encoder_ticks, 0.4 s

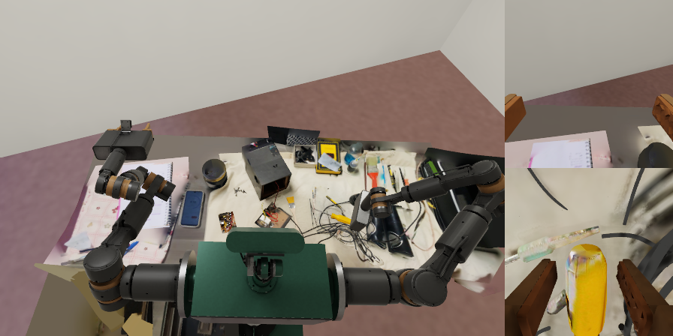R joints 9 46 117 120 60 -39 17, 321 -408 26, -1 0 -100, -94 34 1, 35. L joints -151 -95 122 -148 16 145 -18, 456 403 469, 93 2 -38, 2 -100 -1, 72. Camera -130 32 1237, 50 -1 -87, 2 -100 2
2145,2576,3384,3416,2728,1601,2242,35,330,967,3431,360,2228,3695,1841,72

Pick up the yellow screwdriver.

2141,2583,3387,3412,2730,1601,2244,33,330,967,3431,360,2228,3695,1841,72
